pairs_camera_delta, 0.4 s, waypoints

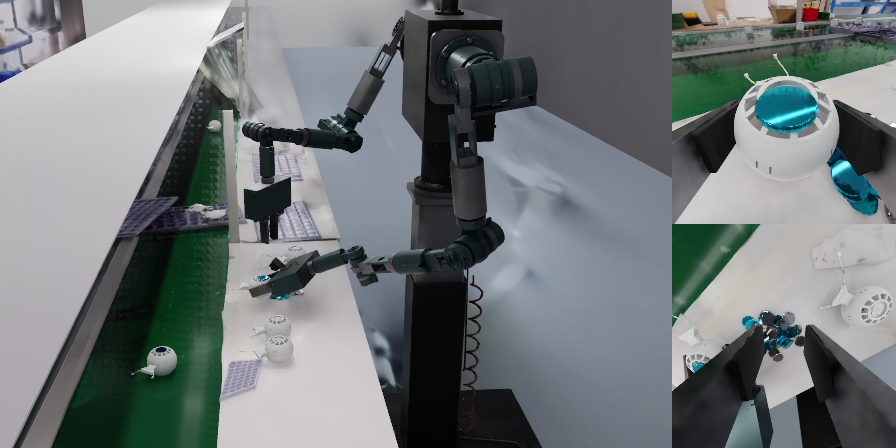R -181 34 2010, 0 94 35, 53 -30 79, 31. L -193 160 1904, -85 32 42, 32 -33 89, 65. Base. Camera 860, 0 -94 -34

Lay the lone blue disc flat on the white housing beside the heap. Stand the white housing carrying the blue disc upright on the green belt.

R: rotation rx=-0.9 ry=+0.1 rz=-0.4 grip=-1 | L: position x=-35 y=+6 z=-9 grip=-11 | base forward=+0 left=+0 turn_left=+0.0
